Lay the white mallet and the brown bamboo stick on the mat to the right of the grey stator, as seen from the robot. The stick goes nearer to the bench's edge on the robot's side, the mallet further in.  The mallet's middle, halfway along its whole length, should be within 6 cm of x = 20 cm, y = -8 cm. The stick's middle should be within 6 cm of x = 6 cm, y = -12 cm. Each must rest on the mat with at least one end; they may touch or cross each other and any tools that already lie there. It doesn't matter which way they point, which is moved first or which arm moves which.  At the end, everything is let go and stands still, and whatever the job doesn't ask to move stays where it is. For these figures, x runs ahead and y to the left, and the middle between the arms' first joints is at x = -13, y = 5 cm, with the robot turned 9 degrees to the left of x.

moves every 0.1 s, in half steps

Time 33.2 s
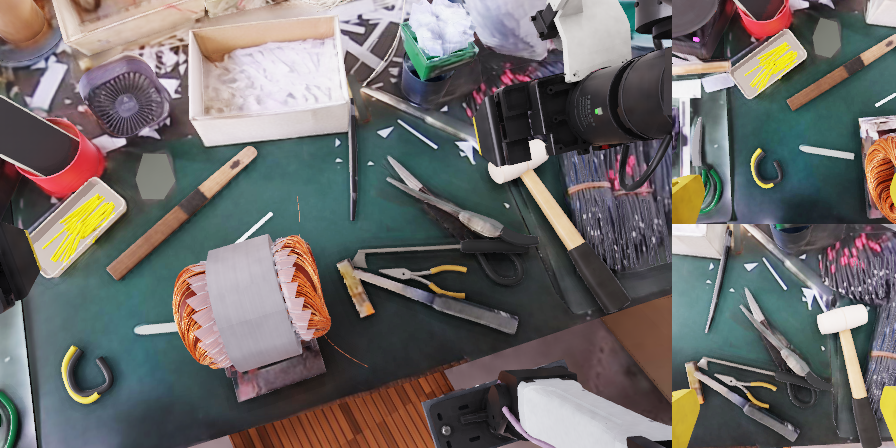C572 R549604310489590542597501525094 L420601273490588546596497527094

R512512501498498499460 L501514511498512499460
R524526502498496499460 L504530524498522499460
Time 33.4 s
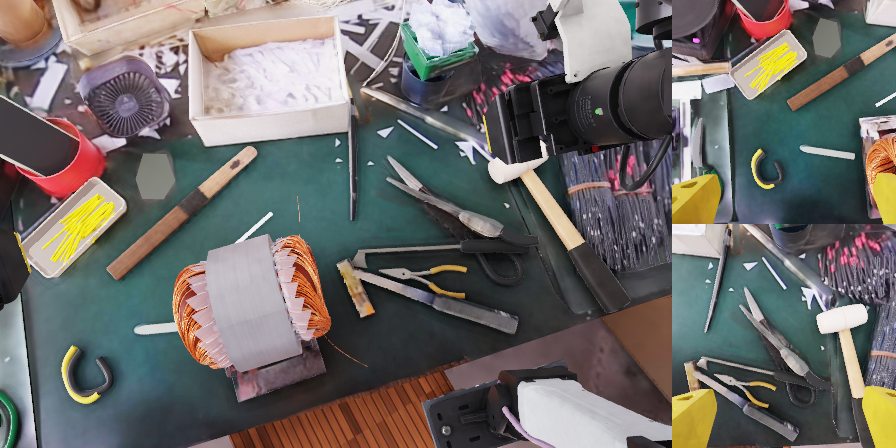C572 R551605310489591541597501524066 L420601274490588546597498525067

R555558504494488498466 L510564550494550500467
R575578507494480498486 L514592574490572499488
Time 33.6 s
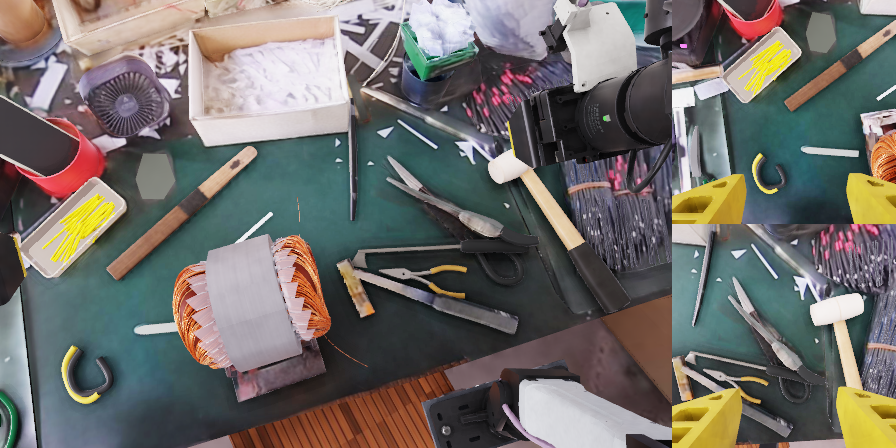C572 R556611310490593537597501523046 L420607277495590544599498515048

R588594510496472499492 L517612593489590501493
R589600517501466498500 L521618603493602502500
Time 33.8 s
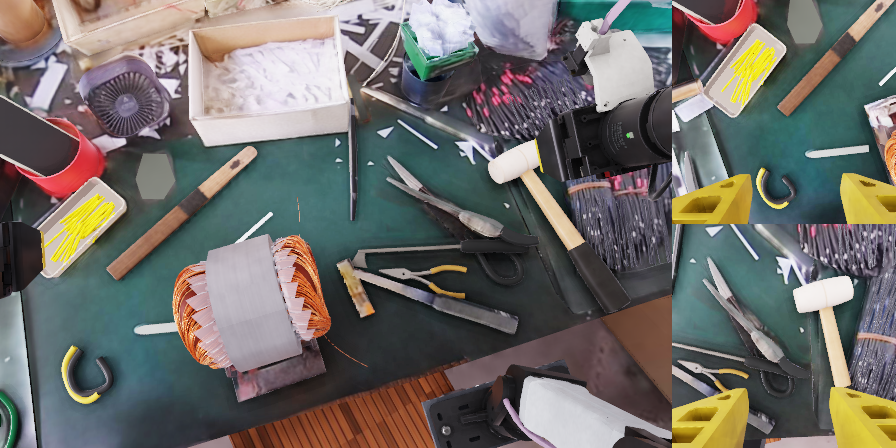C572 R565619309489594533597502525042 L420617283505592539600497495045

R578612526501462498500 L531626605497606503500
R571624537501460498500 L535632604501606504500
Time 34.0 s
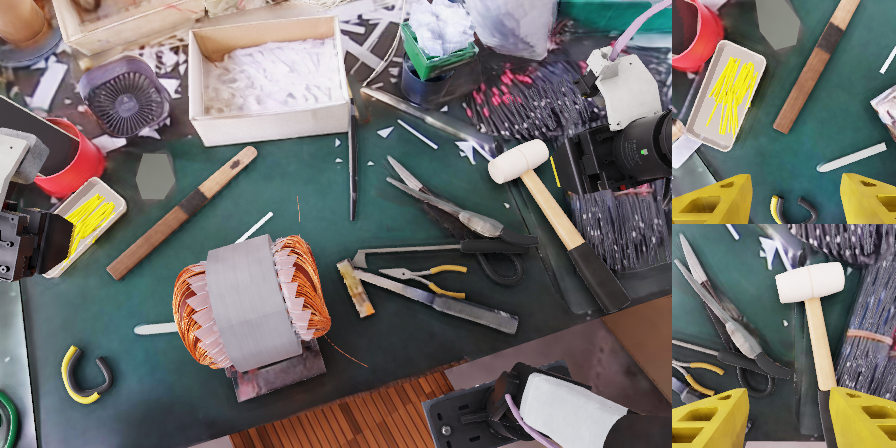C572 R572629310488595529595503531042 L422627291514593533595497470045

R551624544505464497500 L542636594503594505500
R537620547507470498500 L542638583503580505500
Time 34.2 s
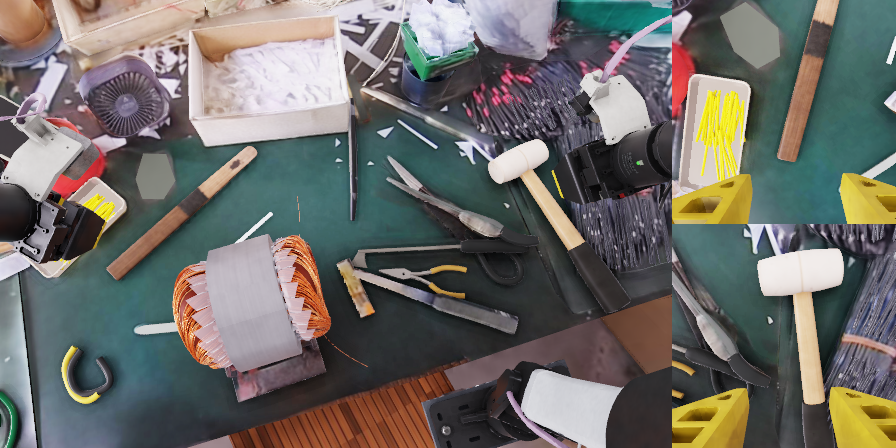C572 R576641312486596525593504537042 L424639298520594527586497449045

R517596548511478499500 L542618562505556503500
R506578549513484499500 L537600549506538500500
